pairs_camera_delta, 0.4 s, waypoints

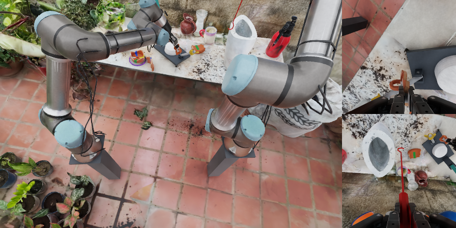R 345 -591 771, -8 -9 99, -100 -6 -8, 17. L 32 -417 1150, 50 43 75, -47 -60 65, 9. Camera 947, 2 -49 -87

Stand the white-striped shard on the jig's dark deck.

R: position x=+96 y=-36 z=+42 rotation rx=-1.8 ry=+1.6 rz=+3.2 grip=-17 | L: position x=-15 y=-8 z=+75 rotation rx=+1.4 ry=-4.1 rz=+26.1 grip=-9
